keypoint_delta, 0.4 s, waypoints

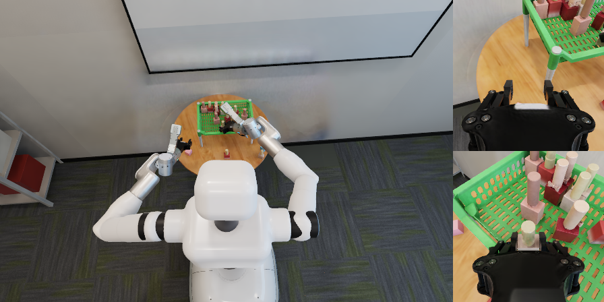R -39 1188 798, -54 66 52, 70 0 72, 29. L -232 1155 689, 19 56 80, 98 0 -22, 38. Camera 1340, -2 88 48, 100 2 0

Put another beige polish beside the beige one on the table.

R509450473543498547508497501 L500500500495501501504501499
